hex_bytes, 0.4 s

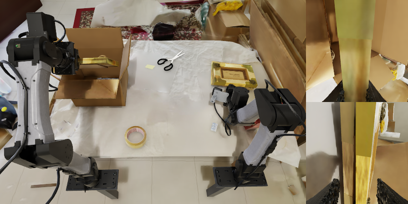R 392 785 589, 18 36 91, 5 -93 36, 42. L -282 482 493, 5 77 63, -1 -64 77, 19. Camera 844, -1 84 55, 100 1 0

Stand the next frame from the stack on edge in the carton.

7FE80980080C8018008C78067FE80B7FC80D7FCFFA
